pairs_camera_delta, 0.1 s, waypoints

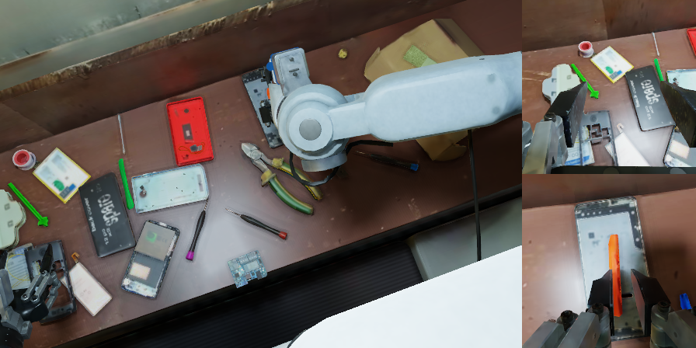R 31 -124 1041, -12 -19 97, 96 -26 7, 17. L -323 109 832, -9 -61 79, 99 -14 0, 61. Camera 1029, 0 -24 -97

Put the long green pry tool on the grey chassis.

R: position x=+24 y=-8 z=-17 rotation rx=+0.0 ry=+0.2 rz=+0.1 grip=+1 | L: position x=-4 y=-5 z=+17 rotation rx=-3.7 ry=+0.8 rz=-3.9 grip=-41
